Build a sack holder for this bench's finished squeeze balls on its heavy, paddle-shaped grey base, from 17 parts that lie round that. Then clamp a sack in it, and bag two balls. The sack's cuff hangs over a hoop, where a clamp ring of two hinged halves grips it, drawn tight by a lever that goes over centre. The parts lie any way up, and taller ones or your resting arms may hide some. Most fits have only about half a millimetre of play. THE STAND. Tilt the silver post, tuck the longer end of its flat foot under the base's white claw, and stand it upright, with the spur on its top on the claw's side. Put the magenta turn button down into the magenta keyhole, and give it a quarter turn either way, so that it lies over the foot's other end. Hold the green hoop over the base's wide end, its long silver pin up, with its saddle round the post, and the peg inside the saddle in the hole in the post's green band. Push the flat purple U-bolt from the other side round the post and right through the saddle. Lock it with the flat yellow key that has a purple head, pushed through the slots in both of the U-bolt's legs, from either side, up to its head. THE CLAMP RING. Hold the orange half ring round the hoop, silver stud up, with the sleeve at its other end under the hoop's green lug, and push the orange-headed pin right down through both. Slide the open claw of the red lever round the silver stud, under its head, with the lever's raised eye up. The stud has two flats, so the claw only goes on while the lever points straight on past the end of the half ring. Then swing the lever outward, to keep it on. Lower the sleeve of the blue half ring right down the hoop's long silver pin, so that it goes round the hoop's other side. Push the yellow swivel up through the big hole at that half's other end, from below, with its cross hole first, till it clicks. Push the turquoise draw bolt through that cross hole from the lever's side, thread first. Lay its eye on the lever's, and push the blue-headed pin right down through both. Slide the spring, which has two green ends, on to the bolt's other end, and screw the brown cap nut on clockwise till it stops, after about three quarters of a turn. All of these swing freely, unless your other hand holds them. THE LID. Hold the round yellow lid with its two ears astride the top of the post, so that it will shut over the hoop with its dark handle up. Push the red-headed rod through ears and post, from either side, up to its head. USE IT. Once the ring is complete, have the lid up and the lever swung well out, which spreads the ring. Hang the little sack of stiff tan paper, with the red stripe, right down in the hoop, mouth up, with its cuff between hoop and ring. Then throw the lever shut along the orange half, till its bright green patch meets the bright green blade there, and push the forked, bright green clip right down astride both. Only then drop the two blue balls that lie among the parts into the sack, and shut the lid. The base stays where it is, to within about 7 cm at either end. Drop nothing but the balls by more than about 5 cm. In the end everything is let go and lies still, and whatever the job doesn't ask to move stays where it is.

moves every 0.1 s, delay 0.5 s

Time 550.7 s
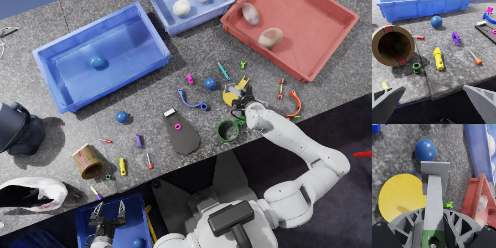C576 R562781357484570570504429571020e635739267 L415787228497559581600497506079e486759139

R473495496500486489490
R473496495499486489490e479507517
R473496495499486489490
R473497495500486489490
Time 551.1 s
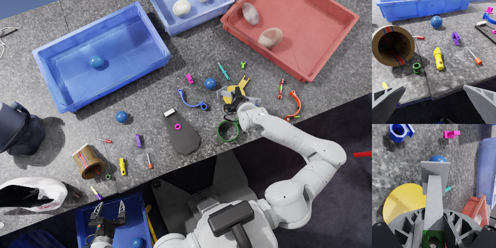C576 R551780353483574565476432570020e631737275 L415787228497559581600497506079e486759139

R473497495500485489490
R473498495500485490490
R473498496500486490490
R473499494499486490490e478491518
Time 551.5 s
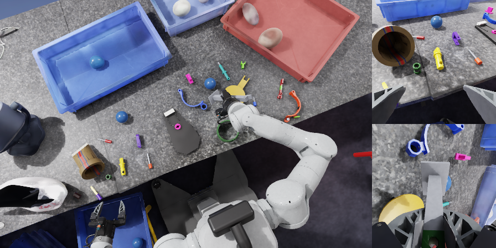C576 R541779350483578560450440563020e623738281 L415787228497559581600497506079e486759139

R473499494499485490490e479488518
R474498496500485490490
R473500495500485490490
R473501494500484490490
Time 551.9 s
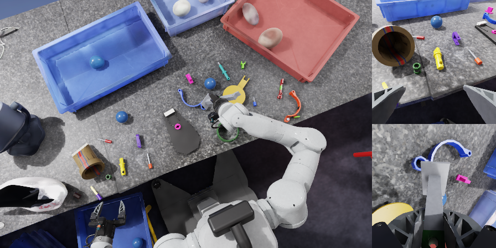C576 R530779347483581556429451550020e615739287 L415787228497559581600497506079e486759139

R473501494500484491490e478487513
R474502494499485491490e478483513
R475501496500484491490
R474501496500484492490
